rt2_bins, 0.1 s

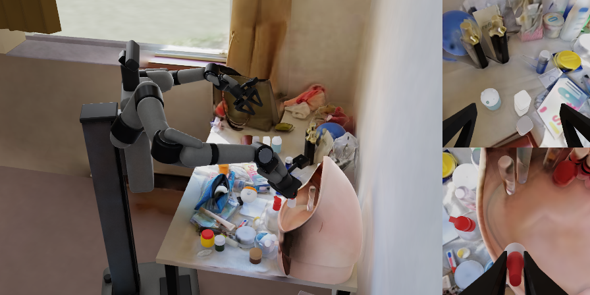R 499 -330 248, 46 28 -84, 52 -86 0, 15. L 491 255 247, 68 -47 -56, -57 -82 0, 81. Camera 97 -1530 1287, 11 82 -56, 99 -13 0

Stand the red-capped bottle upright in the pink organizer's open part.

0 132 128 125 128 128 127 255 128 126 125 130 132 129 40
